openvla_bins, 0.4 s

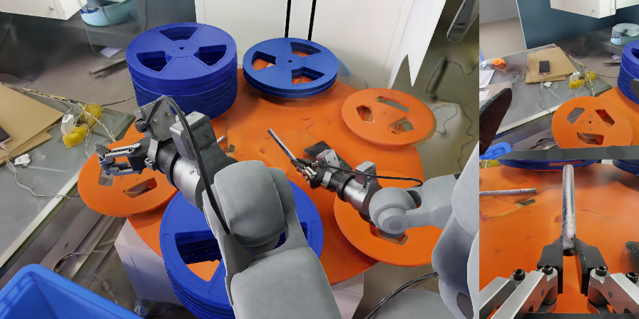R 150 5 1052, -58 -33 74, 79 -44 42, 14. L -187 -49 635, -67 -31 68, 72 -51 48, 100. Camera 808, -1 -70 -72

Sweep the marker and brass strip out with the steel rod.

155 97 151 115 149 139 0 128 128 128 128 128 128 255
